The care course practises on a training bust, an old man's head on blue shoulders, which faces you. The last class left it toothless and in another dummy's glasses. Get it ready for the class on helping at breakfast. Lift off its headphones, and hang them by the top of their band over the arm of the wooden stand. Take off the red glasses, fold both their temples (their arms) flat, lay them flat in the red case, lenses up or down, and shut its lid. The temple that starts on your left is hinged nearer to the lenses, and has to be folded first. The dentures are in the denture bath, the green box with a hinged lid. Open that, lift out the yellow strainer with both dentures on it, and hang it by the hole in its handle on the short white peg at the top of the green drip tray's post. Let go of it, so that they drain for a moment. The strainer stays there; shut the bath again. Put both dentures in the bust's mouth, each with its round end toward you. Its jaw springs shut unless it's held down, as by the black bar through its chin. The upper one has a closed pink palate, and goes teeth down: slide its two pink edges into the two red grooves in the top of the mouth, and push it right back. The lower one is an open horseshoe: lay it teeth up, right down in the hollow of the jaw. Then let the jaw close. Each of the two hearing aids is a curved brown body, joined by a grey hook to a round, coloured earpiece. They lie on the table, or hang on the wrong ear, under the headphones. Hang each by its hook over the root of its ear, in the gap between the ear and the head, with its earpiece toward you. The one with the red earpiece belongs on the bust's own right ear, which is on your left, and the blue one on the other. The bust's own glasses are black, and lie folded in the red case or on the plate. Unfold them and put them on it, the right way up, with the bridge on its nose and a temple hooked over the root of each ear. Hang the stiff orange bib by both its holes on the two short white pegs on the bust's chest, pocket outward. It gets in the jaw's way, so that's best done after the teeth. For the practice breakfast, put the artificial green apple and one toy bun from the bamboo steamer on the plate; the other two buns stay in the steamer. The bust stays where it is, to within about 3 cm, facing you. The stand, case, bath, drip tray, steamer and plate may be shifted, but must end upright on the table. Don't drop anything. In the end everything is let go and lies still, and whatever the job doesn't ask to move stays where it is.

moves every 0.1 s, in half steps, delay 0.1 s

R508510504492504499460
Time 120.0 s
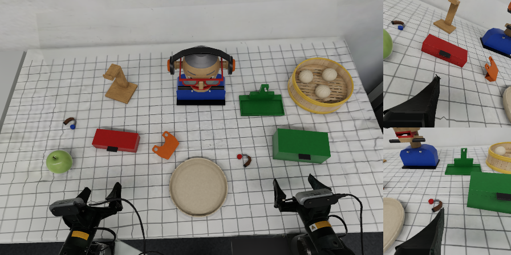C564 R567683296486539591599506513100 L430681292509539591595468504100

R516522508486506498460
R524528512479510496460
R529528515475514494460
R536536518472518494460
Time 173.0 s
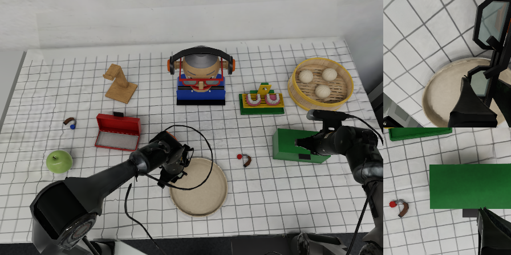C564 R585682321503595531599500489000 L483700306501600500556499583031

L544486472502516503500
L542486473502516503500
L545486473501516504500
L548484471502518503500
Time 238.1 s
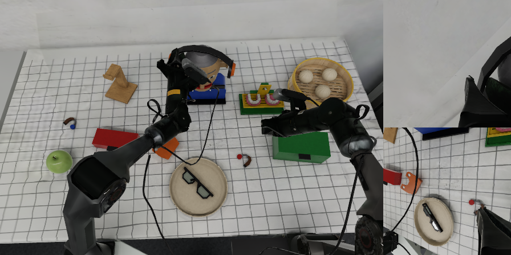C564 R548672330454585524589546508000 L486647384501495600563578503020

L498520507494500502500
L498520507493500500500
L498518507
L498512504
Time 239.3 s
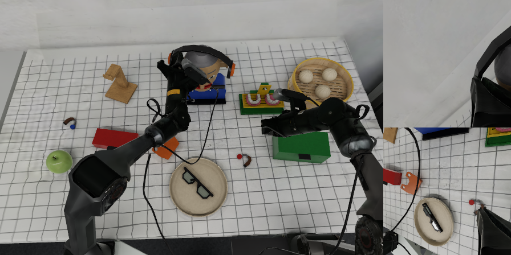C564 R548672330454585524589546508000 L486649386501498600562578501005

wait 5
L500492500
L501482502500502500496
L501476494
L500472487500504500496
L499470466
L498470448
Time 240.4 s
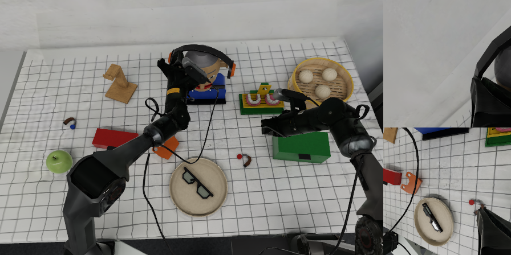C564 R548672330454585524589546508000 L486648385503499600561579499005

L498476438
L500476432
L504476424499500498496
L506478422496502498496
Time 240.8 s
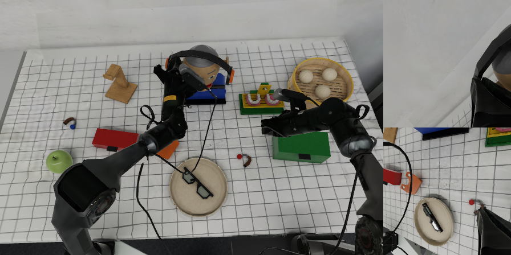C564 R548672330454585524589546508000 L485646378502500600561579498005

L508480431495502496496
L508486441495502496496
L503488452
L497490460497498500496
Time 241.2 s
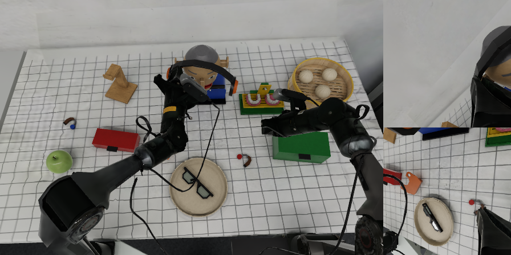C564 R548672330454585524589546508000 L486645366504505600562579494005

L494488466497498500496
L494488469
L495488474499498498496
L495490474
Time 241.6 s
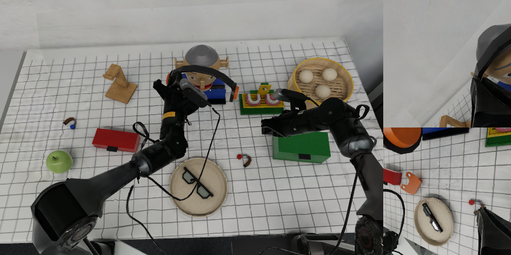C564 R548672330454585524589546508000 L486644362504508600561578491005

L496490475499498498496
L496488475
L497488482
L496488488
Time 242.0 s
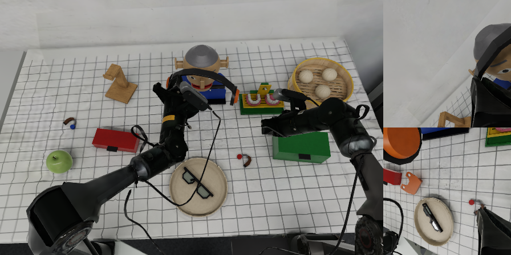C564 R548672330454585524589546508000 L486644359504510599562578490005

L495490491
L495490491
L495490491
L498490494
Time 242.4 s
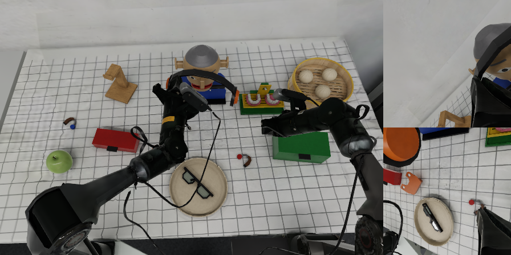C564 R548672330454585524589546508000 L486644358504510599562578490005

L498494497
hold
hold
hold
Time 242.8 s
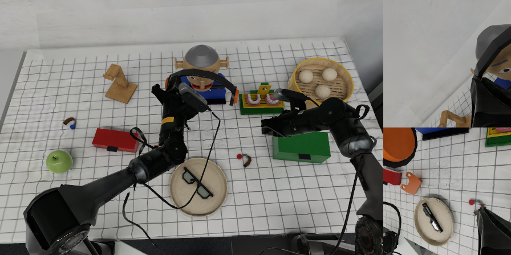C564 R548672330454585524589546508000 L486643358503509600562578491005

hold
L473508498500504500496
L445518497500506500496
L428524498500508500496
L423528501500510500496
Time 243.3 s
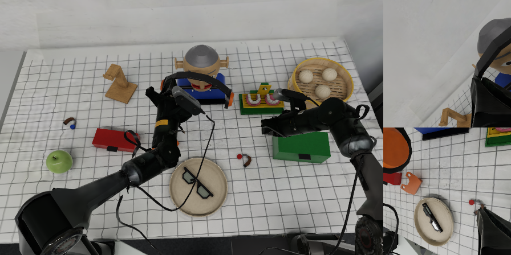C564 R548672330454585524589546508000 L482644356504509600562578491005

L424528500501512502496
L430526501501512502496
L430528504500512500496
L428530508500512500496
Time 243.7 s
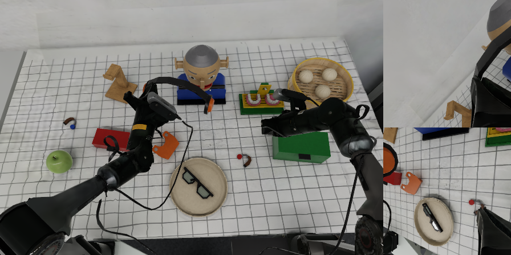C564 R548672330454585524589546508000 L468648356509508599561578489005

L448524507498510501496
L450526513498510501496
L443528518498510501496
L431536525497510500496
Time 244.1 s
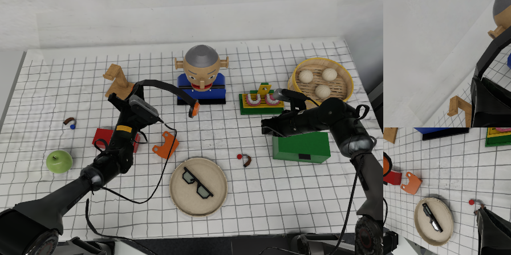C564 R548672330454585524589546508000 L458652357514507599561578486005

L428542530496510501496
L451536525496508501496
L451534525498508501496
L442534529500508500496
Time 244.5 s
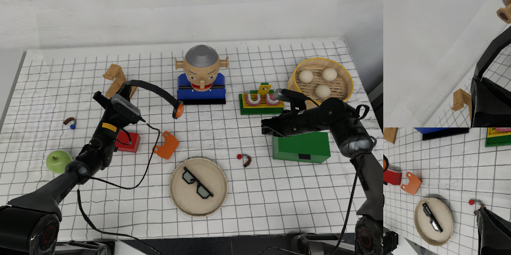C564 R548672330454585524589546508000 L446657361519508598560578481005

L439532532502508499496
L436530534502508499496
L432526537502510499496
L428526538503510500496
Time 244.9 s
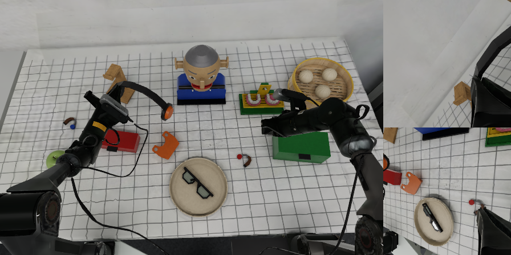C564 R548672330454585524589546508000 L436663365524509597559578478005

L426530539503510500496
L425532537503510500496
L425532537502510499496
L422532537502510499496
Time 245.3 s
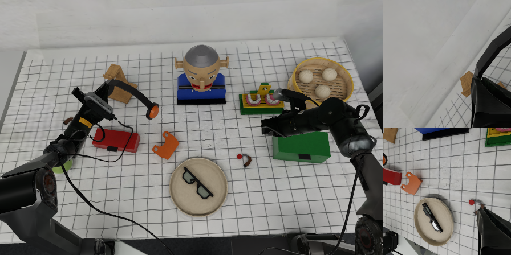C564 R548672330454585524589546508000 L425668371530508595557578475005

L422532537502510499496
L424532536502510499496
L426532534502508499496
L430532531500508500496
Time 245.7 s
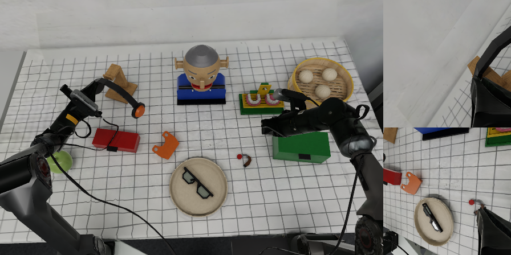C564 R548672330454585524589546508000 L413673377536508593556578472005

L437528526500506500496
L446524521500506497496
L459516516
L475512519
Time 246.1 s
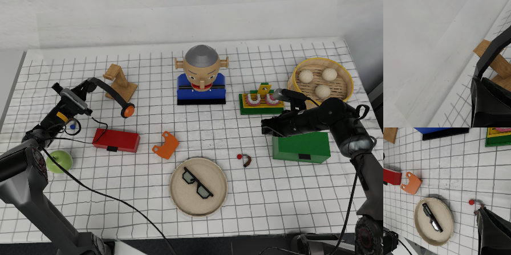C564 R548672330454585524589546508000 L404677381540508591554578470005

L484510522
L487510523
L487512523
L489512521500500500496
